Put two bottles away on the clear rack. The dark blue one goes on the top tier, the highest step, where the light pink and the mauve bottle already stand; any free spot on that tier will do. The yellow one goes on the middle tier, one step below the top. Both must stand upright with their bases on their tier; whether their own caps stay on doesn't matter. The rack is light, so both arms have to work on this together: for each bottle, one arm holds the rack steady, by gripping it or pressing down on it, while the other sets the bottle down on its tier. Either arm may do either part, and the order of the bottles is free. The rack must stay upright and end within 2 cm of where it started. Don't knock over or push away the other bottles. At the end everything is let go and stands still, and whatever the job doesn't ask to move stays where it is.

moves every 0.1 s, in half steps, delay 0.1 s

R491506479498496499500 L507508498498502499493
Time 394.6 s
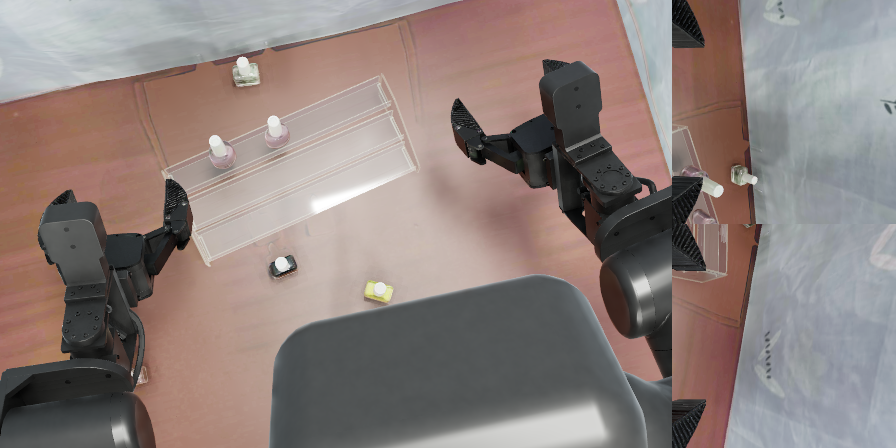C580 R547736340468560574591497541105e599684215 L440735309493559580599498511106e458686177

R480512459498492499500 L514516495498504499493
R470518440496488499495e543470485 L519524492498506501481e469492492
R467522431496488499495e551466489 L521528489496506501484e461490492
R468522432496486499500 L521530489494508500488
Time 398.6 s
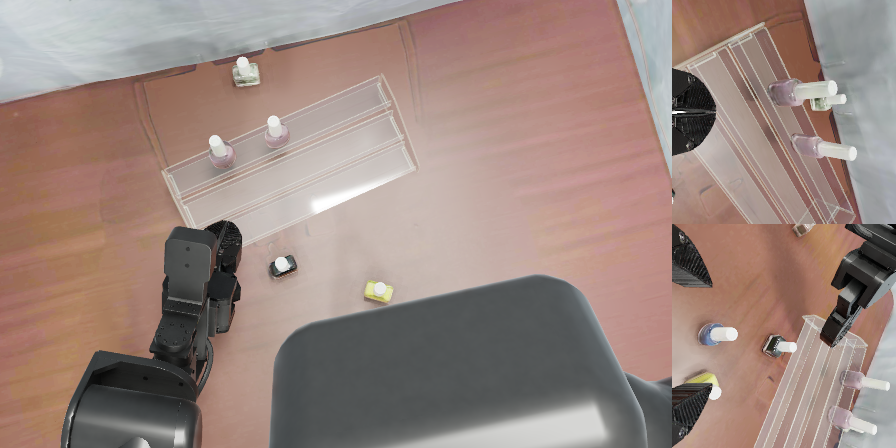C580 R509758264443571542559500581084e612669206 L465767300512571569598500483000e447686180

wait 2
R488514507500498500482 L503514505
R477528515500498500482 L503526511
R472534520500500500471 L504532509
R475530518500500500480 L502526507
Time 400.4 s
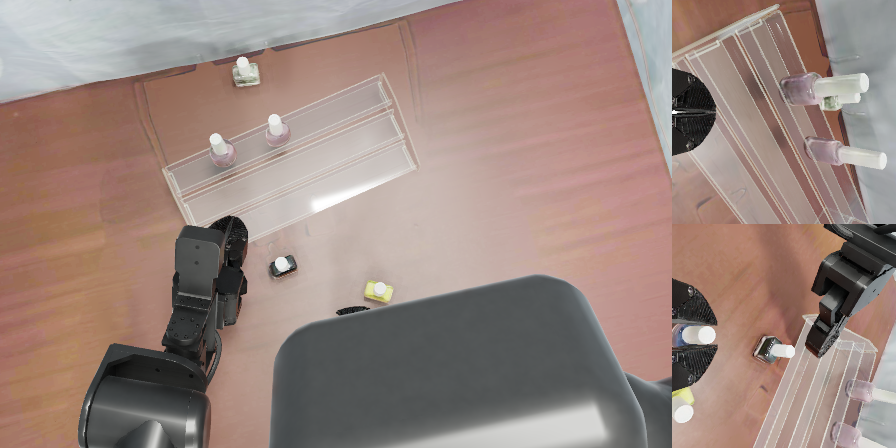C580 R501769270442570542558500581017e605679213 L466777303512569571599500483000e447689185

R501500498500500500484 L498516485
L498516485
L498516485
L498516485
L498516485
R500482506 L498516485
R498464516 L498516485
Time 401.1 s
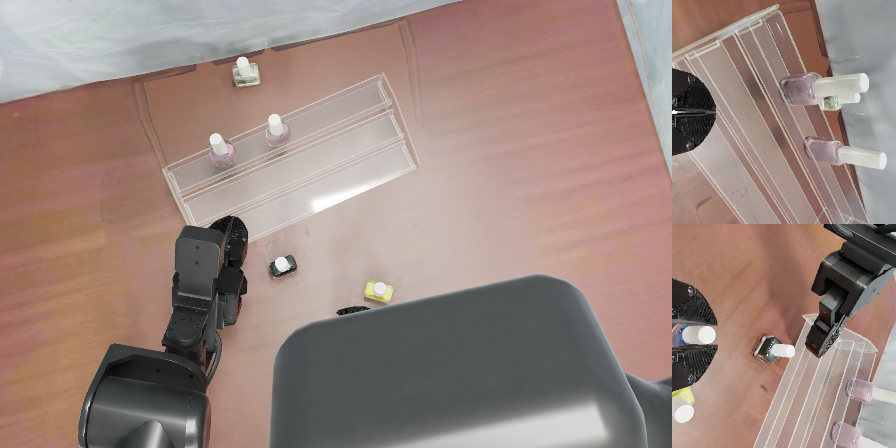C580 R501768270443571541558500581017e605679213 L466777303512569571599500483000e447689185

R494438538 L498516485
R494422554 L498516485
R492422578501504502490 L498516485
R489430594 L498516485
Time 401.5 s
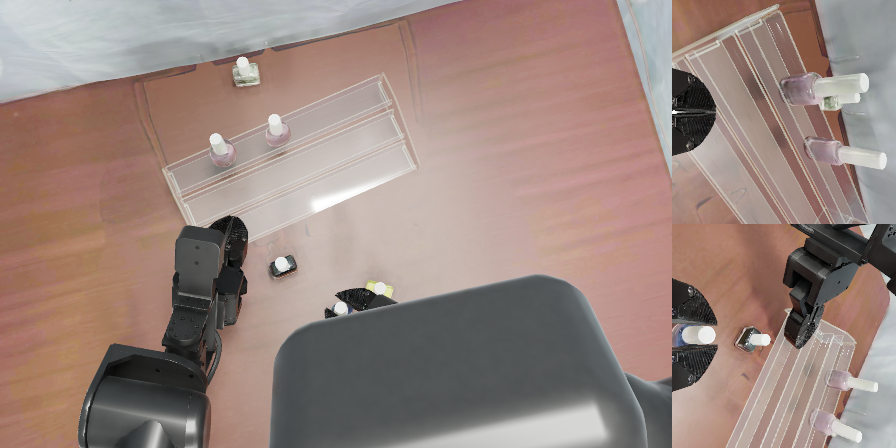C580 R500756278443572540558501581017e605680214 L466777303512569571599500483000e447689185

R489450596504504501490 L498516485
R489468590504504501490 L498516485
R491478580 L498516485
R493480583e482530553 L498516485
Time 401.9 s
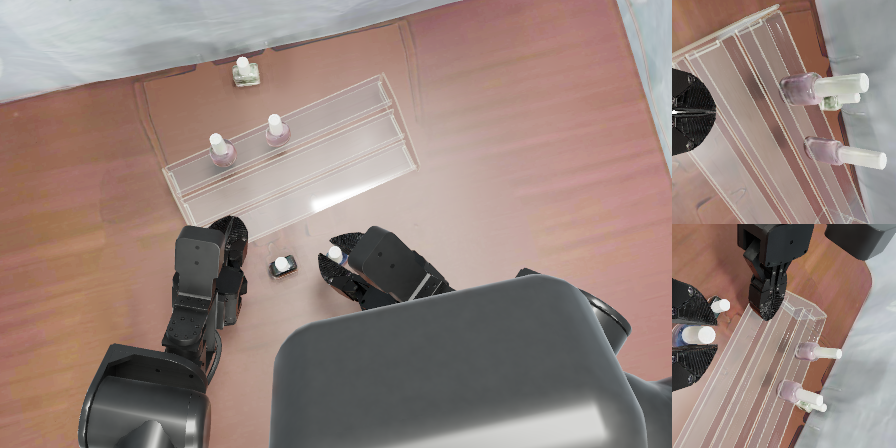C580 R498749294444572541560501580017e600686221 L466777303512569571599500483000e447689185

R492482585504504501490e481530557 L498516485
R494484585504504501490 L498516485
R493486583 L498516485
R493486583502504501490 L498516485
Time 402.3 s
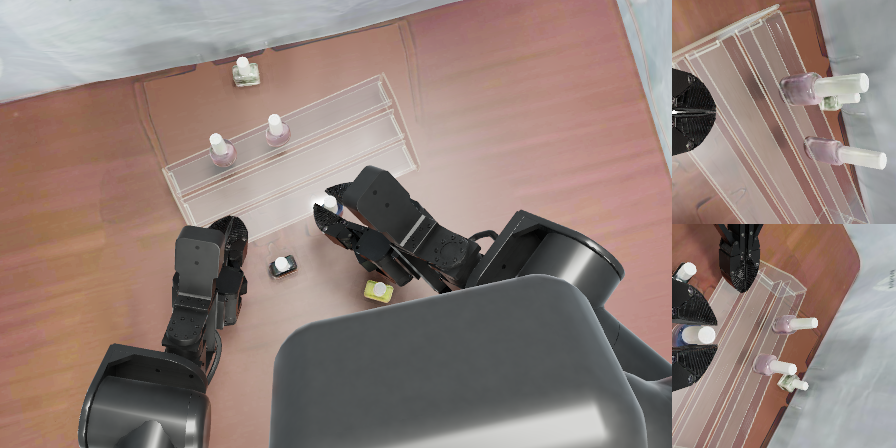C580 R497747308444571542561501580017e596691231 L466777303512569571599500483000e447689185

R493486583 L498516485
R493488581e481516563 L498516485
R494492579502504501490e486512567 L498516485
R498492572 L498516485
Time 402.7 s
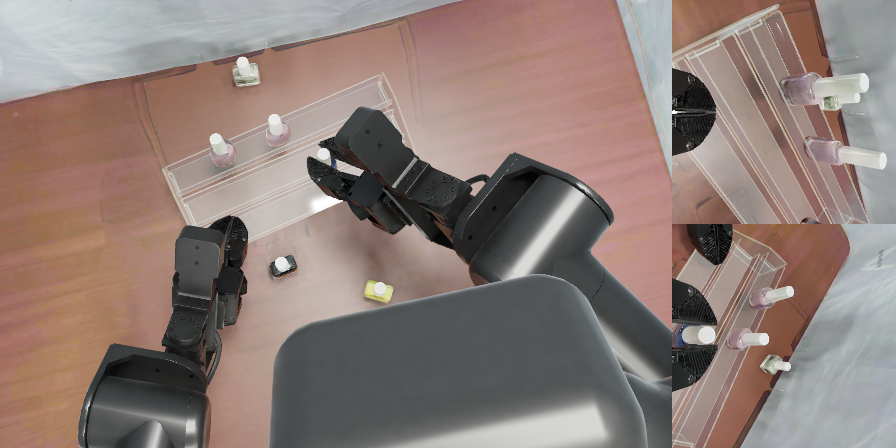C580 R495745323444571543562501578017e591694241 L466777303512569571599500483000e447689185

R497494557 L498516485
R496494545 L498516485
R496496538 L498516485
R497496526 L498516485
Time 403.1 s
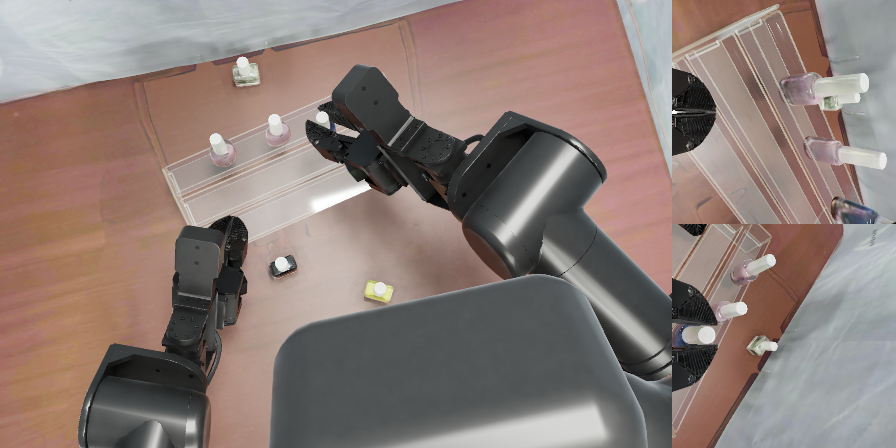C580 R495745331445571544563500578017e589695249 L466777303512569571599500483000e447689185

R498496522 L498516485
R499498520e506498524 L498516485
R498496522e507498527 L498516485
R500496523502502499490 L498516485
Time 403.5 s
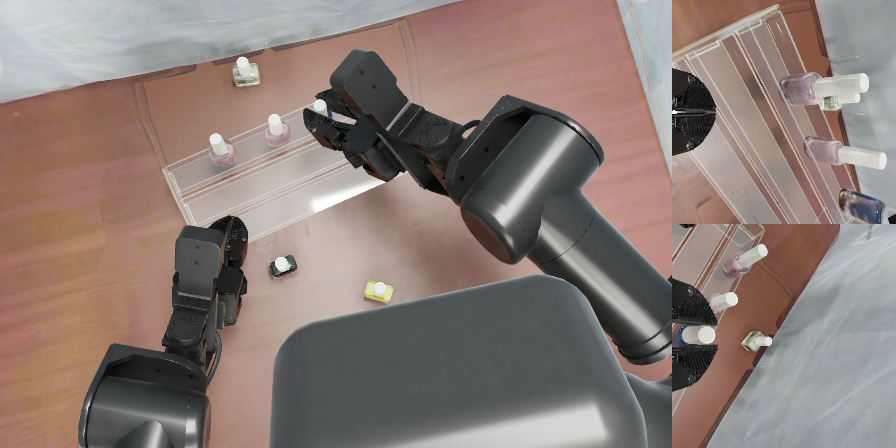C580 R495745335445571544563501578017e589695253 L466777303512569571599500483000e447689185

R497496518 L498516485
R495498517 L498516485
R498498516 L498516485
R497498510e507498514 L498516485
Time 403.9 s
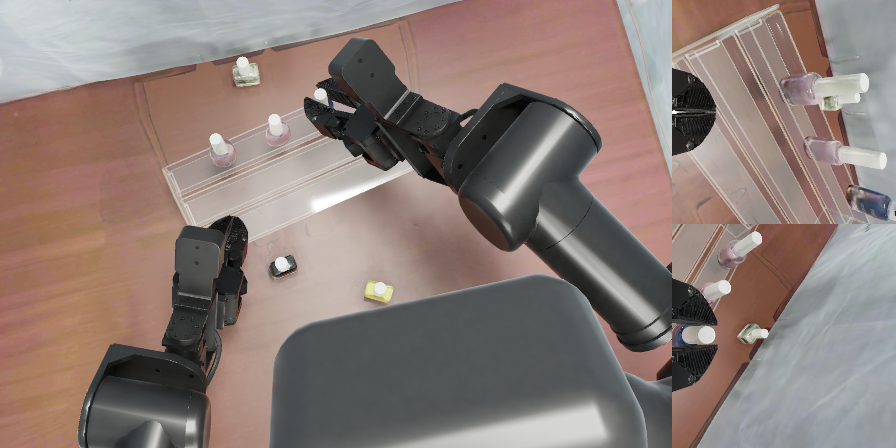C580 R494745337445571545563500577017e589695255 L466777303512569571599500483000e447689185

R498498506e508498510 L498516485
R500498506 L498516485
R499496504 L498516485
R499498504 L498516485
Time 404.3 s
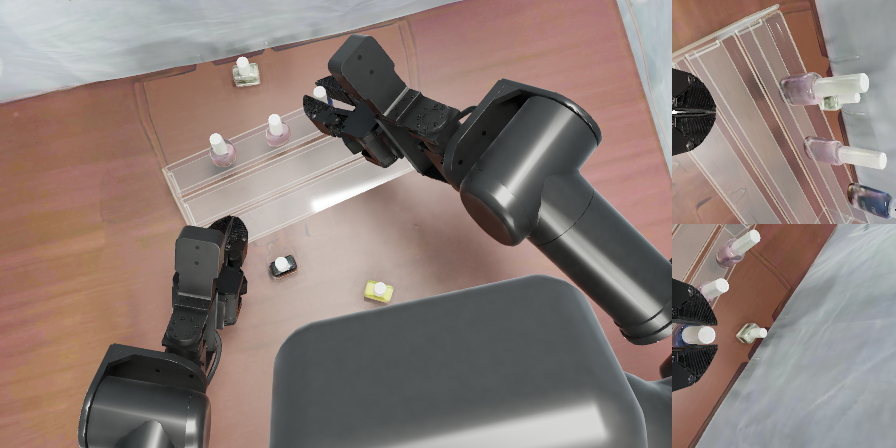C580 R494745338445571545563500577017e589695256 L466777303512569571599500483000e447689185

L498516485
L498516485
L498516485
L498516485
R499516502 L498516485
R497528503 L498516485
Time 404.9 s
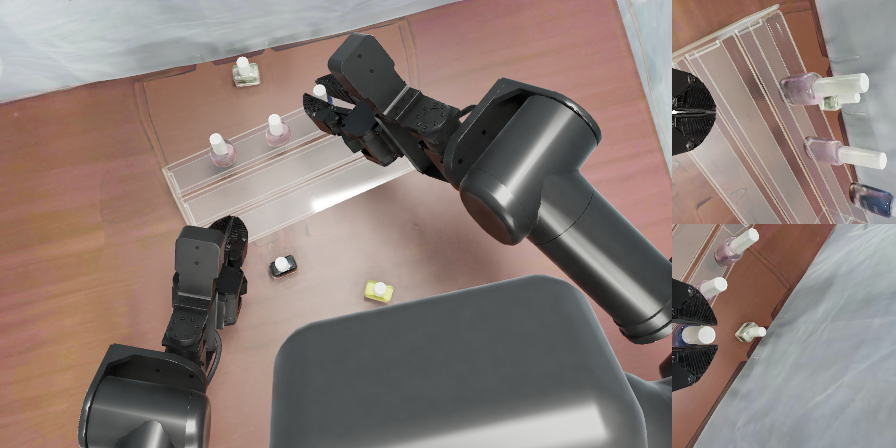C580 R494745338445570545563500577017e589695257 L466777303512569571599500483000e447689185

R500530500 L498516485
R500524500 L498516485
R500520500 L498516485
R502520499e513496507 L498516485
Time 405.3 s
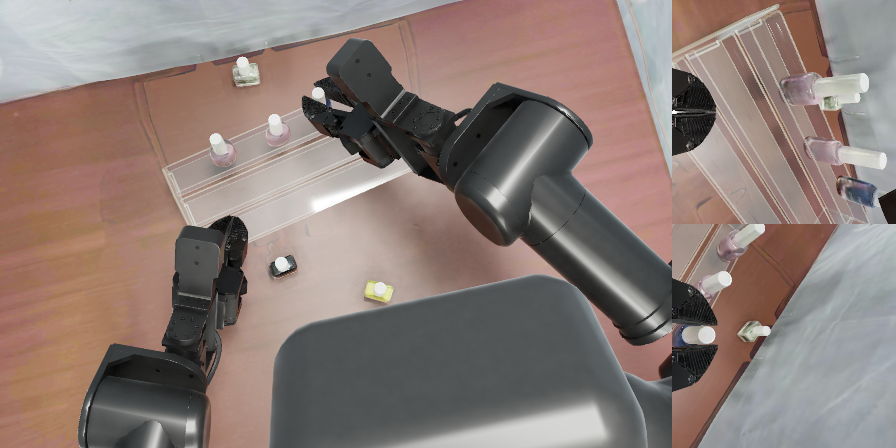C580 R494750339445570545564500577017e589695257 L466777303512569571599500483000e447689185

R501518498e513496507 L498516485
R504512501 L498516485
R502510501 L498516485
R502512501 L498516485
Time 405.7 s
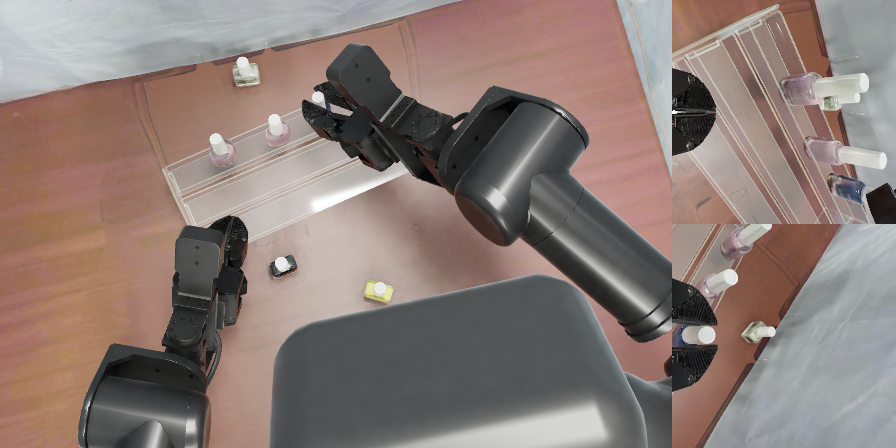C580 R493753339445570545563500577017e590694258 L466777303512569571599500483000e447689185

R502514501 L498516485
R502508499500500500521 L498516485
R502502499500500500521 L498516485
R502502499500500500518e511496507 L498516485
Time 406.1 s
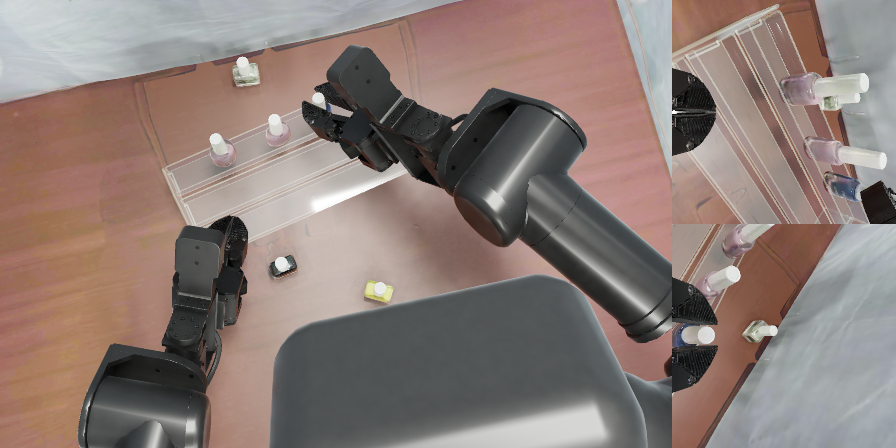C580 R493754339445570545564500577029e590694258 L466777303512569571599500483000e447689185

R502502499500500500508e511496507 L498516485
L498516485
L498516485
L498516485
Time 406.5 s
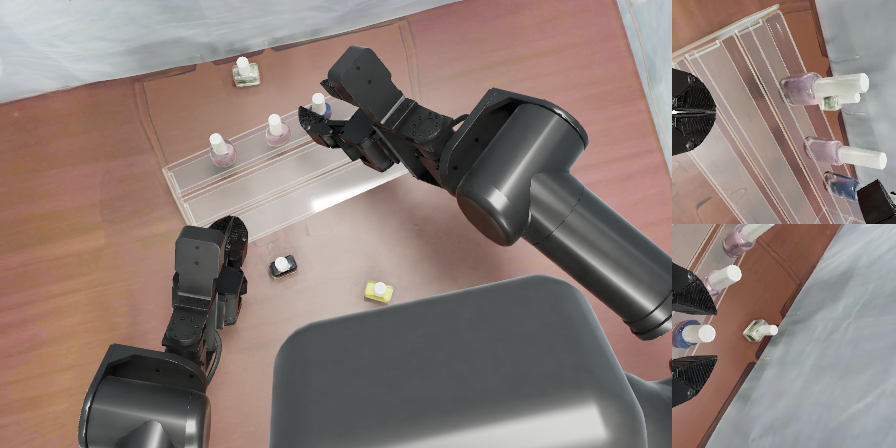C580 R494754339445570545564500577036e591694258 L466777303512569571599500483000e447689185

L498516485
L498516485
L498516485
L498516485
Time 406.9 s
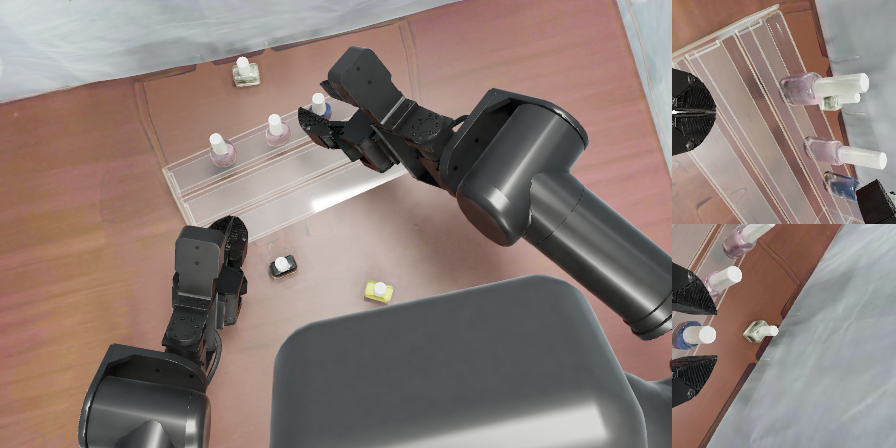C580 R494754338445570545564500577036e592694258 L466777303512569571599500483000e447689185

L498516485
R508488494 L500504494498500499500
R516476488 L501492504500500500500
R532464473 L502472499500502500514
R547460463 L503456495500502500505
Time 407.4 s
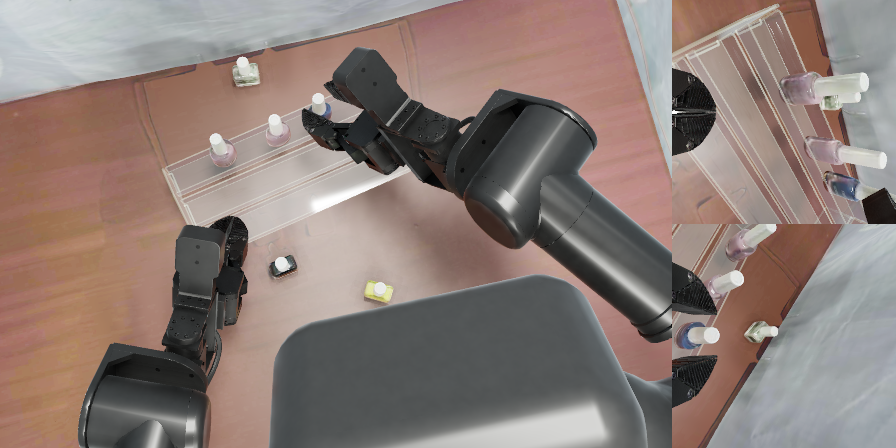C580 R497750336445570545563500577036e595693256 L467775303513569571598500482002e446688184

R554476459500500500494 L518448480500508500510
R554492459500500500494 L533446469500514500507
R550500459500502500495 L537454469500514500507
R546512460498502499491 L549468465498518499520
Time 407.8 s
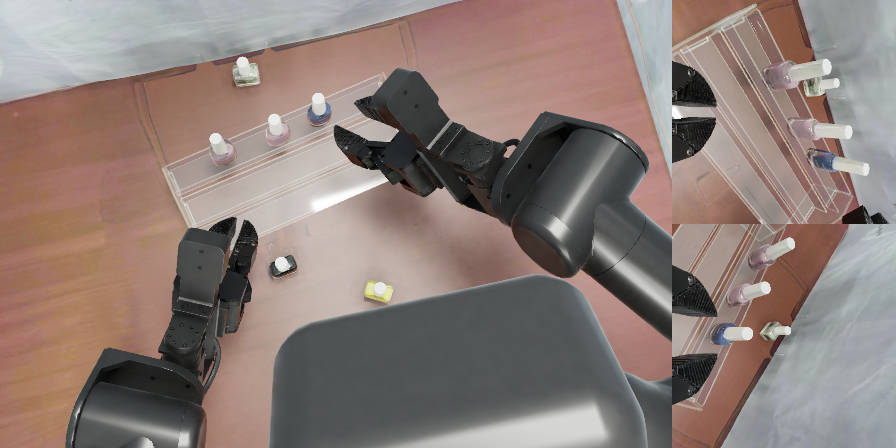C580 R507747328445570546564500577032e605689249 L471764299517569570597501476012e443685180

R545522462498500499492 L558476460498522499518
R547528463499500498494 L561478456498524499513
R547534465501502498489 L564484455498524499523
R542536468500502500491 L566488455498524499519
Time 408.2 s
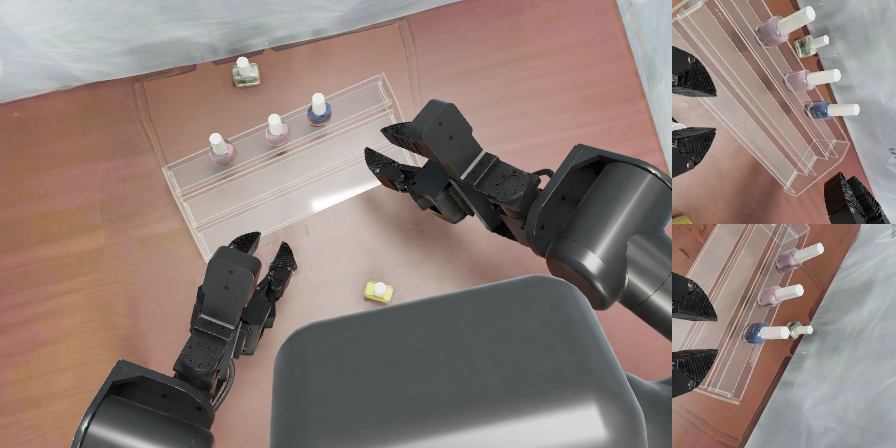C580 R515751322445569546564500577022e612685242 L483760292528570566592501460033e439682177

R544544468499500498493 L568490454499526498514
R527544482499500498490 L566494455498526499521
R509544496498502499492 L563498457498524499518
R499538504498502499495 L557498463500522500513
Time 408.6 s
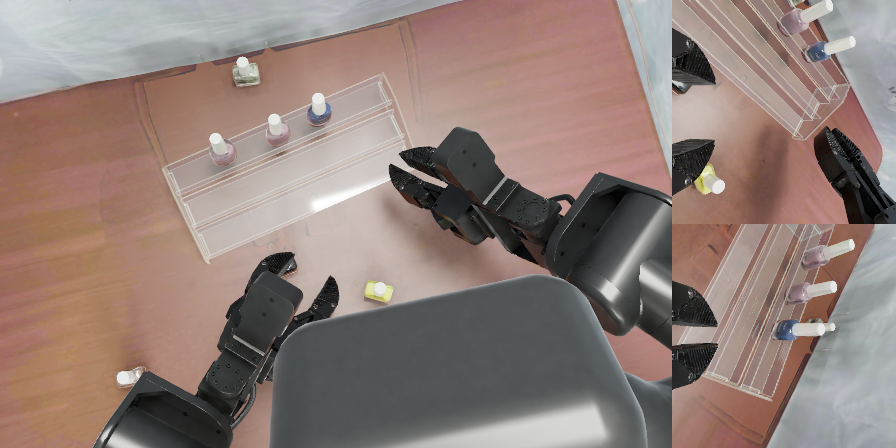C580 R520759319446570546565500576010e615683239 L496759283539571559584500445058e435680177

R492528508 L545502471500518500514
R488520513 L537502477500514500511
R486514513 L530504481500512500508
R492510508 L520502487498508499500
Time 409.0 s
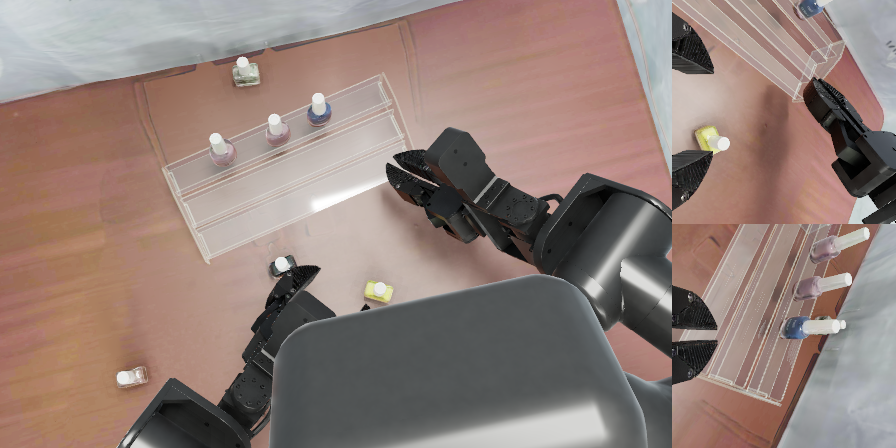C580 R519764321446571546565500576008e612685240 L504759278545570555577500437071e434680178

R490506506 L513504489498506499506
R490506506 L513502489500506500506
R492506508 L515504490500506500505
R492506506 L513504489500506500500
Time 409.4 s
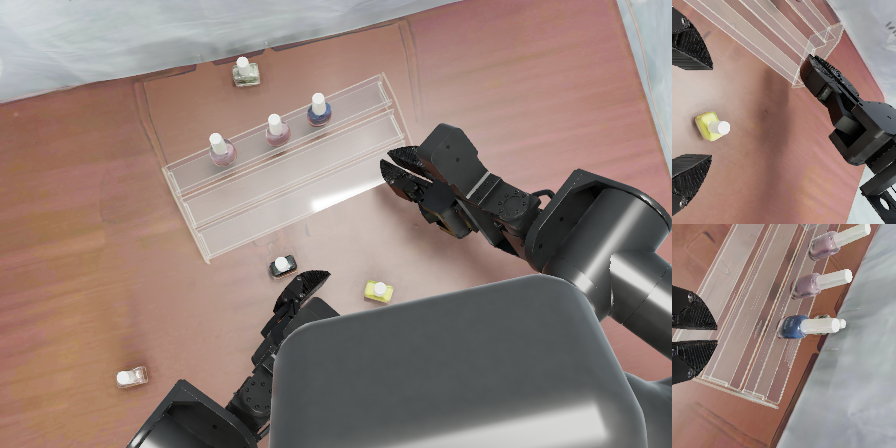C580 R517765322446571546565500576008e610686241 L507760276547571553575500434077e433680179

R492506506500500500492 L513502491
R490506506500500500492 L513504491500506500500
R492504506 L510504492
R495500503 L505502497
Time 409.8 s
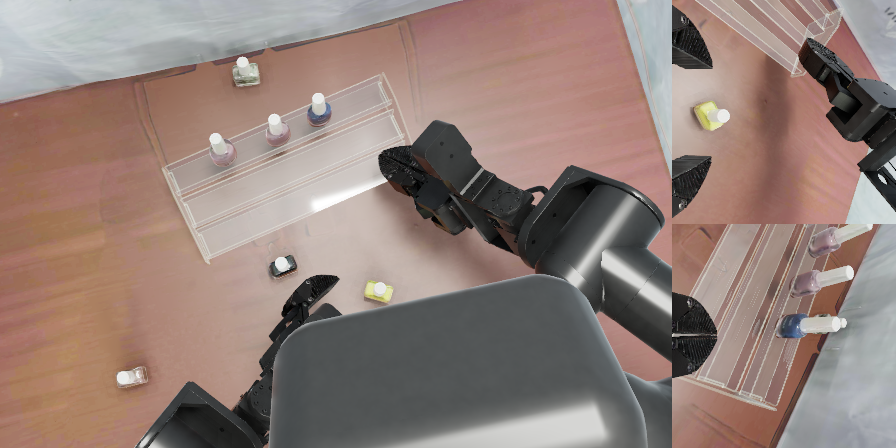C580 R516766323446571546565500576000e609687242 L509760275549571552573500431078e433680179

hold
hold
hold
R496514501 L509514506498502499488
R493528504 L519530515498502499488
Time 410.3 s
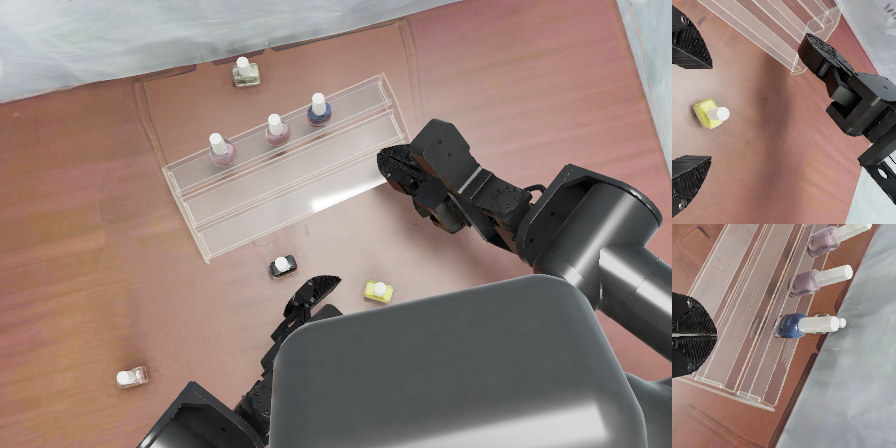C580 R515767324446570546565499576000e608688243 L510761275549571551572500431076e434681180

R493534504 L523534523500500500477
R493530502 L522532520500500500482
R496522501 L517524515500500500488
R498518499 L513520514500500500488
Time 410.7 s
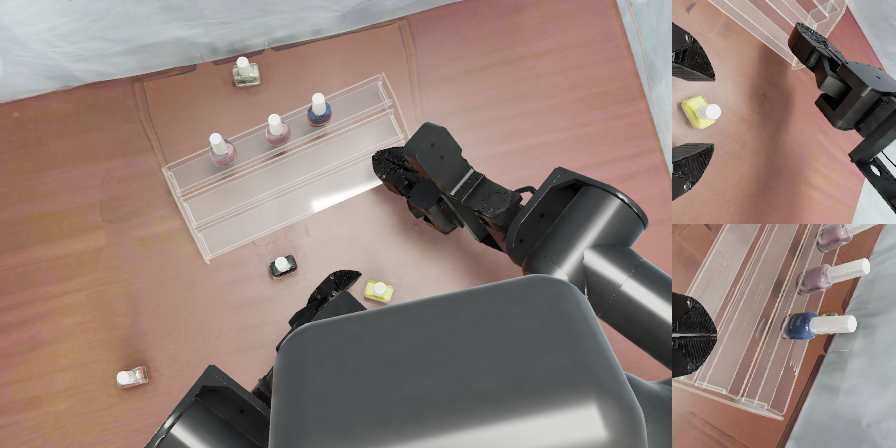C580 R514773324446571546565500576000e605689244 L514767279549571551572500431053e438685184

R499516502 L511516511500500500491
R498514499 L510514509500500500494
R500512500 L509510506501500498494
R501514498 L507508506500500500495
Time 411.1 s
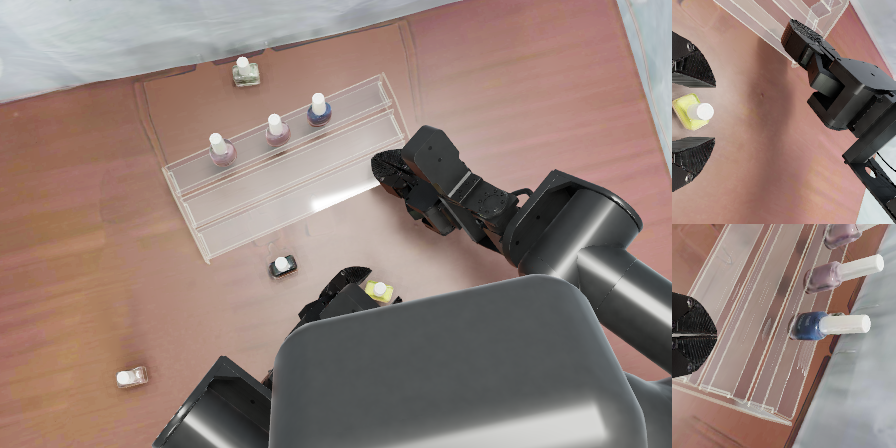C580 R514776324446571546565500576000e604690244 L516770281549571551572500431045e441687186

R502514499 L505508505
R503514495 L503504503500500500460
R507516489 L501504502500500500460
R507516489 L501502502500500500470
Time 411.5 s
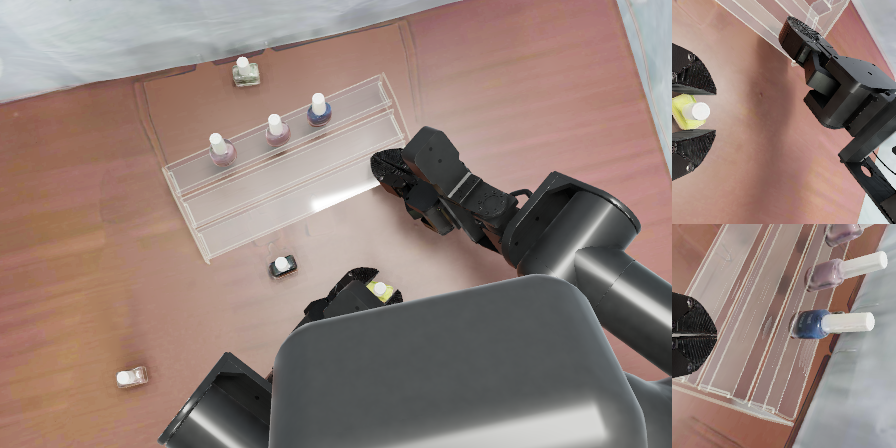C580 R514777325446569547565499576000e604690244 L516771282549571551572500431016e442688187

R505514489 L500500500500500500486
R506514487 L501500498500500500486
R506514487 L500500500500500500486
R506514487
R507514487
R507514487
R506514487
R506514487 L494482509500496500490
R506514487 L486462515500492500490
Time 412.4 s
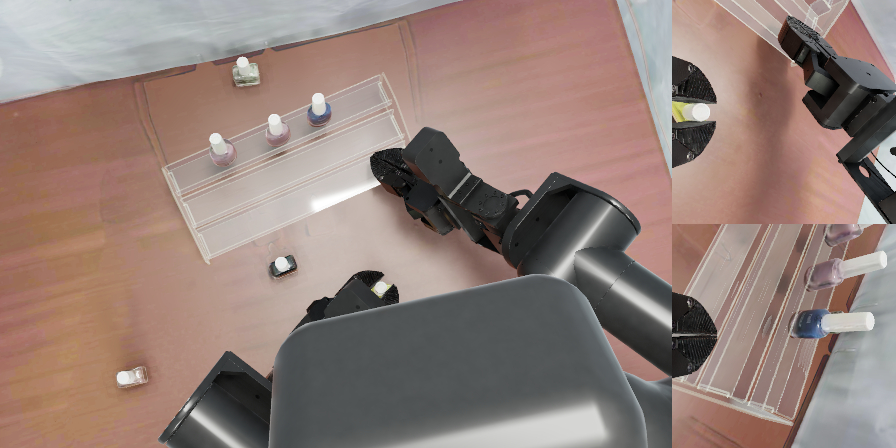C580 R514777325446569548565499576000e604690244 L516771282548571551573500431016e442688187

R506514487 L469440537501482498490
R507514487 L455432552501474498490
R507514487 L451444561502472499490
R506514487 L454462556500474500490
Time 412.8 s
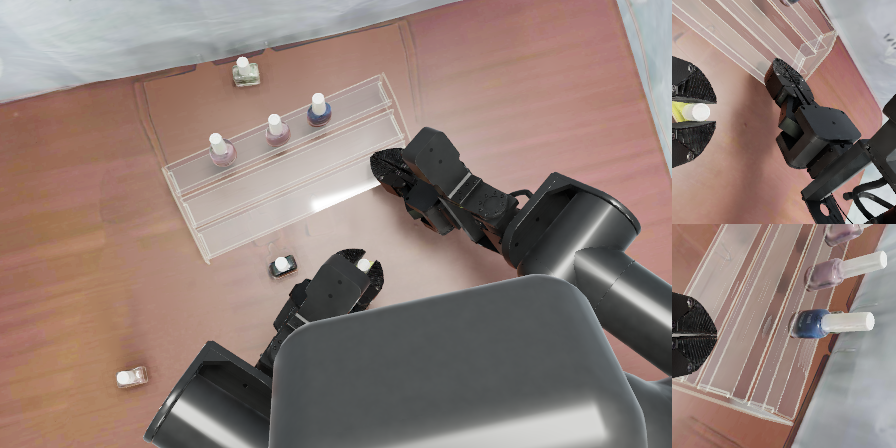C580 R514777325446569548565499576000e604690244 L508759291540571558582500443016e444688185

R506514487 L455474552500474500490
R507514487 L456476557502474499490
R506514487 L452482558500472500490
R506514487 L455486552500474500490
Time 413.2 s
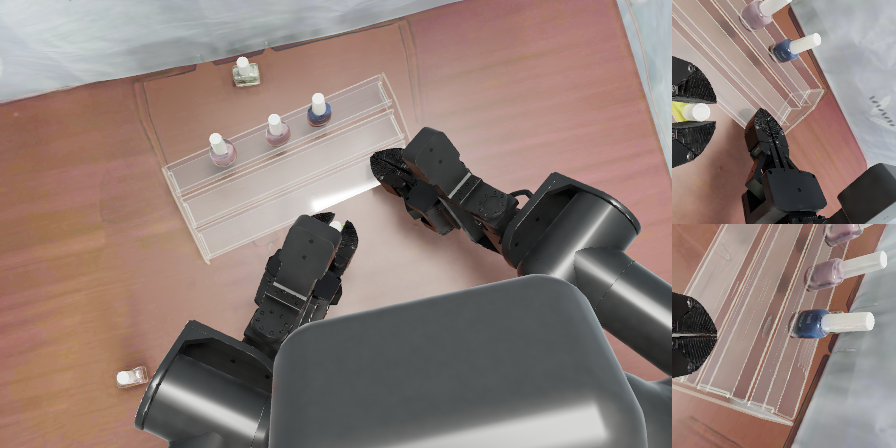C580 R514777325446569548565499576000e604690244 L499755301528571564591500460016e451690187

R507514487 L456486557502476499490
R507514487 L455492554500476500490
R506514487 L458492549500478500490
R506514487 L466492541500482500490e505510528
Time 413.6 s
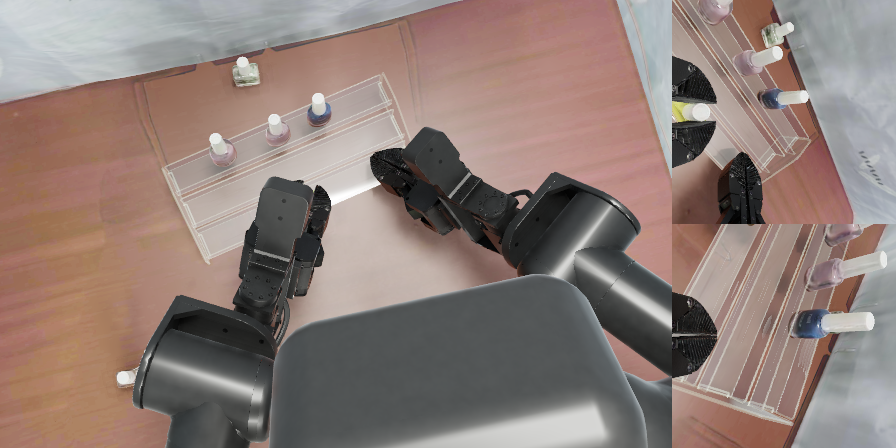C580 R514777325446569548565499576000e604690244 L491753312518571568597500475016e457693191

R507514487 L471498532500484500490e495508528
R507514487 L476498529502488501490
R506514487 L485498519500492500490
R506514487 L488498515500494500490
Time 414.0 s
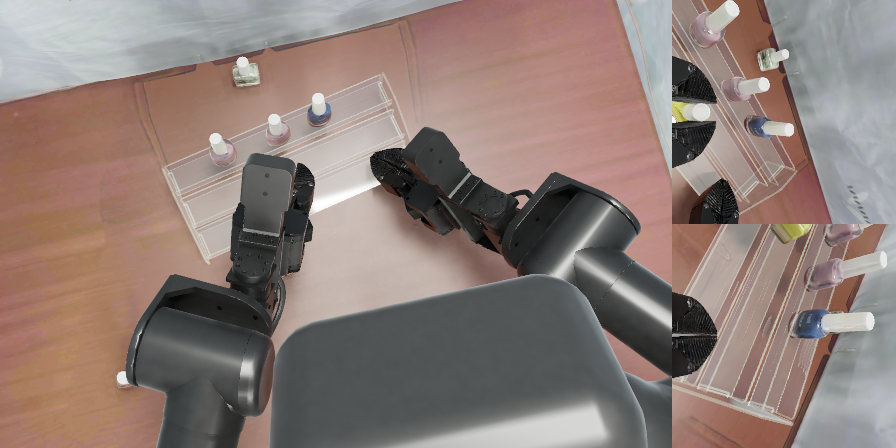C580 R514777325446569548565499576000e604690244 L486753317512571569599500484016e457694195

R507514487 L488498515500494500490e486504515
R507514487 L488498513500494500490e481502516
R506514487 L488498513501496502490
R506514487 L491498512500496500490
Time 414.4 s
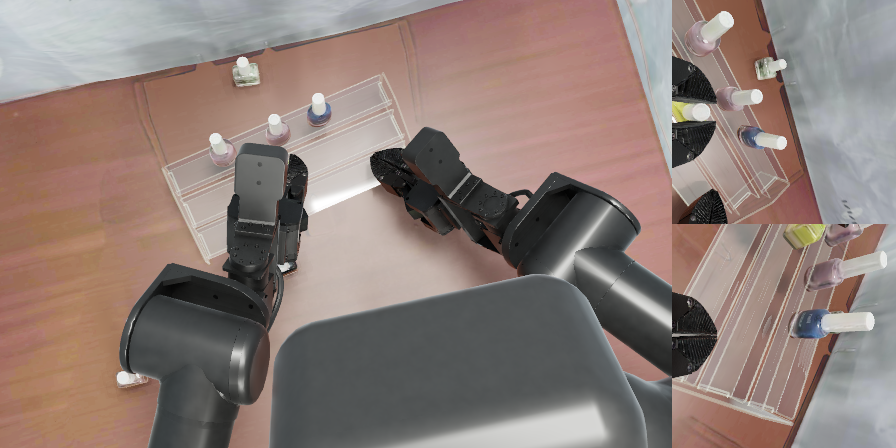C580 R514777325446569548565499576000e604690244 L484753319509571570599500488016e457695198

R507514487 L492498514500494500490
R507514487 L491498512e484502514
R506514487 L497500505e479500509
R506514487 L495500503
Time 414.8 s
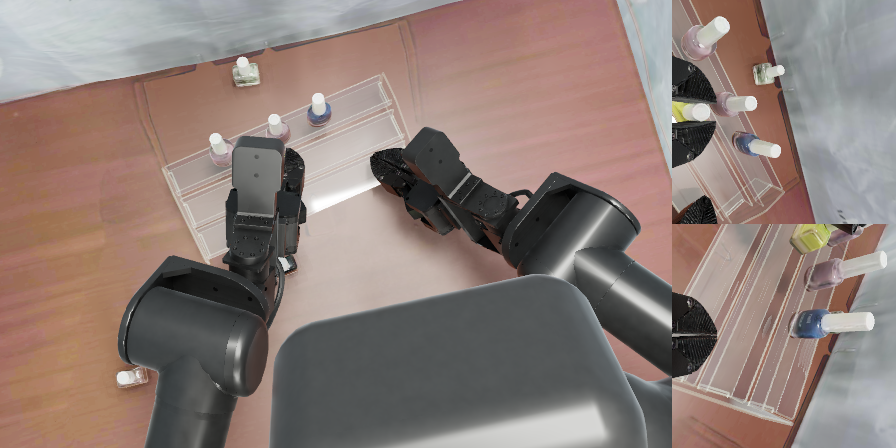C580 R514777325446569548565499576000e604690244 L482753321507571570600500491016e456695199

R507514487
R506514487
R506514487
R507514487
R507514487
R506514487
R506514487 L500516500
R507514487 L500528500
R507514487 L501528498
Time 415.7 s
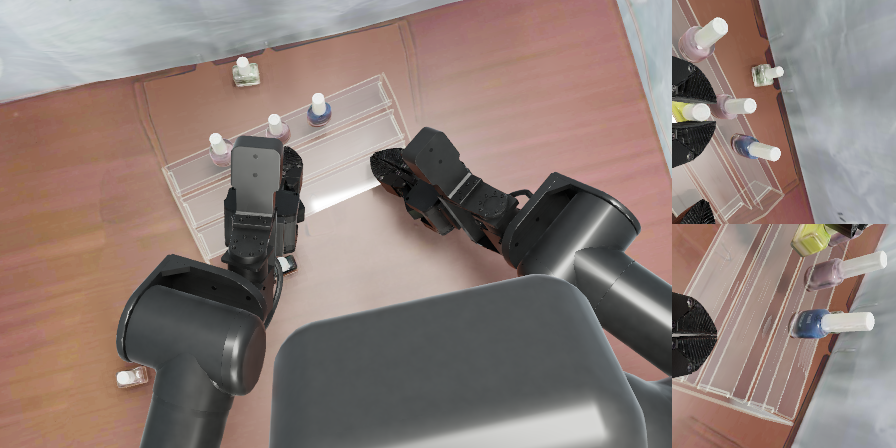C580 R514777325446569548565499576000e604690244 L482755321507571570600500491016e454695200

R506514487 L500522500e480498505
R506514487 L500520500e476498506
R507514487 L498520499
R507514487 L500516500
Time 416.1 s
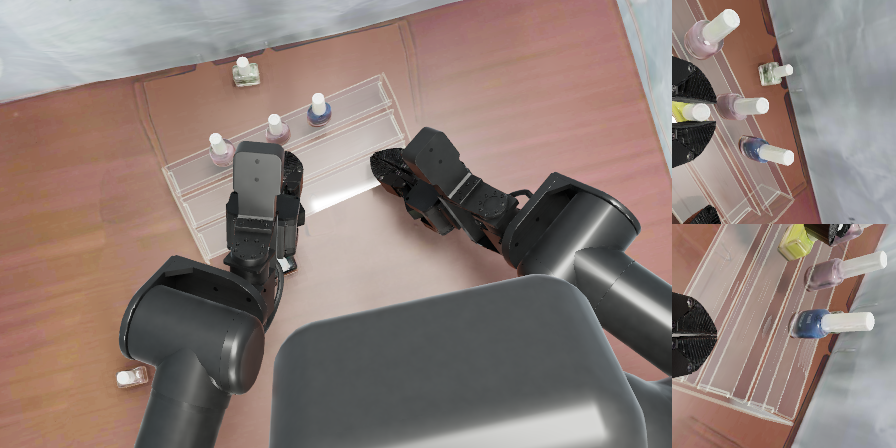C580 R514777325446569548565499576000e604690244 L482760321507571570600500490016e452695201

R506514487 L500510500
R506514487 L500508500
R507514487 L502512501e482498506
R507514487 L500514500e480498507
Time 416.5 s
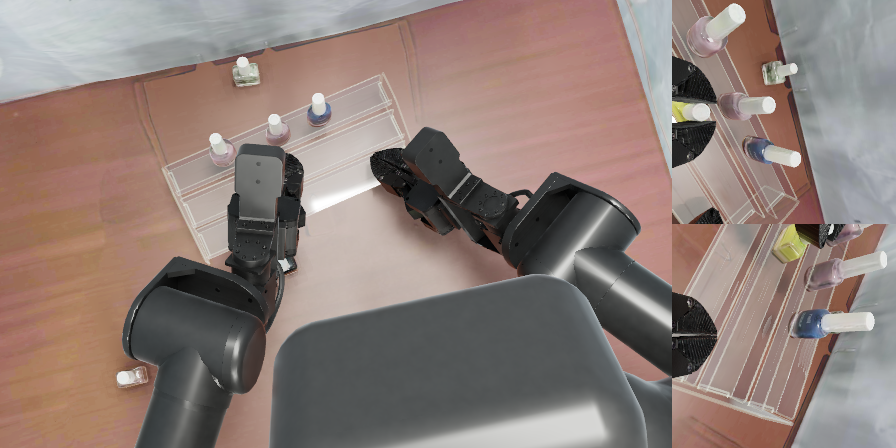C580 R514777325446569548565499576000e604690244 L483762321507571570600499491016e451695201

R506514487 L498506499500500500523
R506514487 L500500500500500500523
R507514487 L500500500500500500520
R507514487 L500500500500500500508
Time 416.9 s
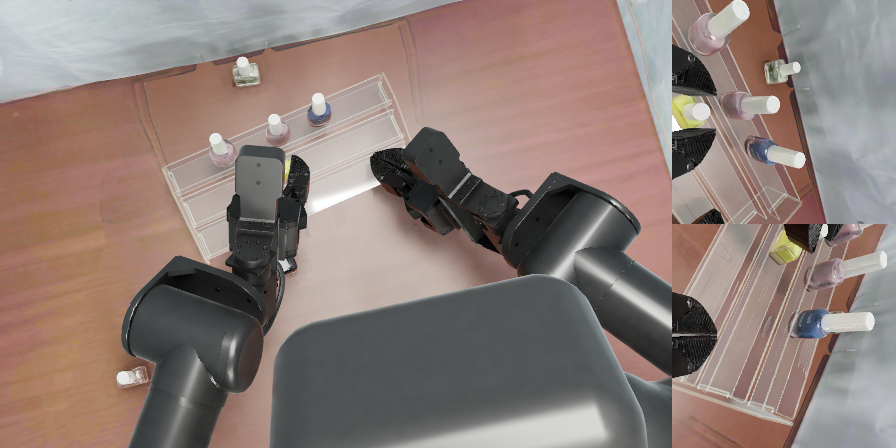C580 R514777325446569548565499576000e604690244 L483763321507571570600500490036e449695202

R506514487
R506514487
R507514487
R507514487
R506514487
R506514487
R502502494498500499500 L499486489
R498492501500500500500 L497474479
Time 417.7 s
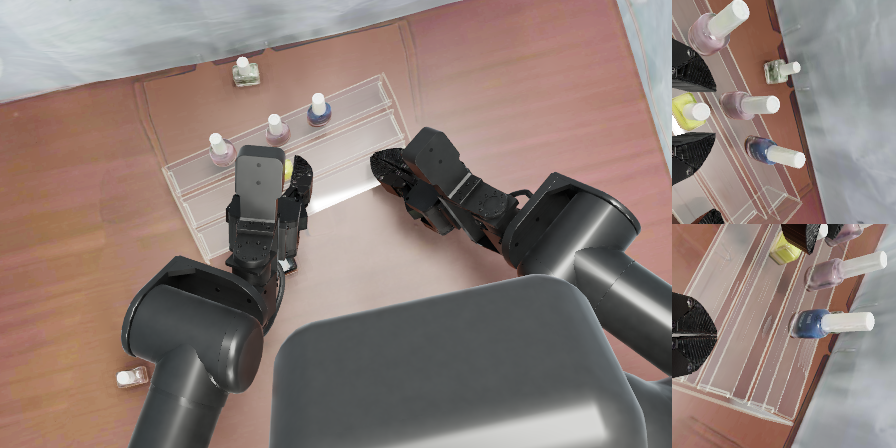C580 R514777325446569547565499576000e604690244 L483762321507571570600500490037e449694200

R500476500 L496458462
R502460499 L495446449
R511442490500500500514 L495446447500500500508
R518434480500500500514 L493456448500500500508
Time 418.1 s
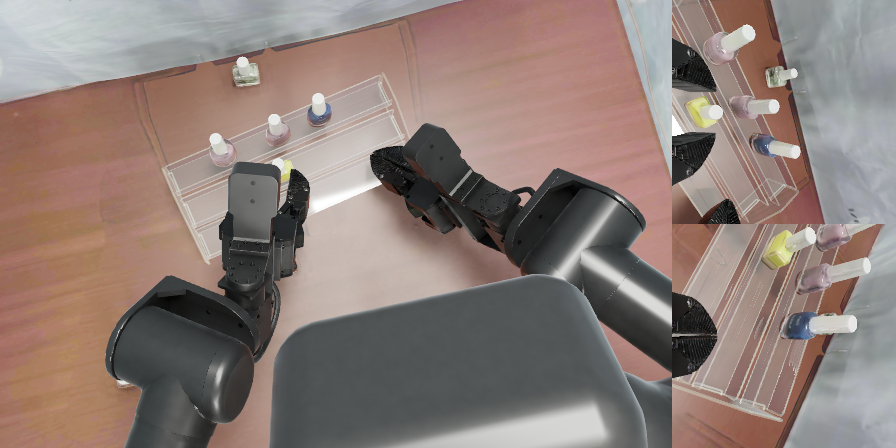C580 R514770324446570547565499576001e607688243 L482752312507571570600500490039e447692193

R520448478502500501534 L493470457500500500513
R518468478500500500527 L494482467500500500510
R516482479498500499518 L496488476498500499507
R509488488500500500507 L498494485
